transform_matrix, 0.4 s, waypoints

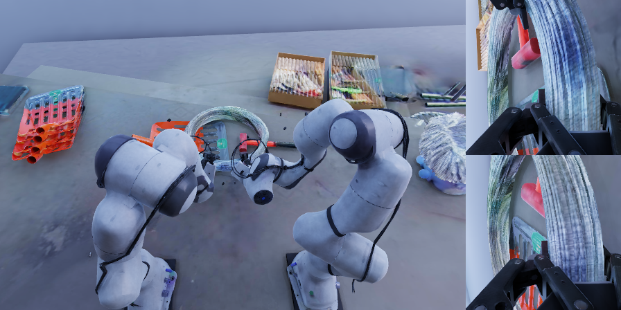R 477 -72 66, 83 15 -54, -53 -12 -84, 52. L 465 52 75, 63 -56 -54, -53 20 -83, 50. Camera -188 -17 1093, 56 -1 -83, -4 -100 -2
right matrix: 0.192 -0.528 0.827 0.477 -0.981 -0.121 0.151 -0.072 0.021 -0.840 -0.542 0.066; gripper: 0.052
left matrix: -0.570 -0.526 0.631 0.465 -0.805 0.204 -0.558 0.052 0.165 -0.826 -0.539 0.075; gripper: 0.050

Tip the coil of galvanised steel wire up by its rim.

right matrix: 0.178 -0.483 0.857 0.501 -0.984 -0.096 0.150 -0.072 0.010 -0.870 -0.492 0.100; gripper: 0.014
left matrix: -0.585 -0.471 0.660 0.487 -0.797 0.185 -0.575 0.039 0.149 -0.862 -0.484 0.111; gripper: 0.010
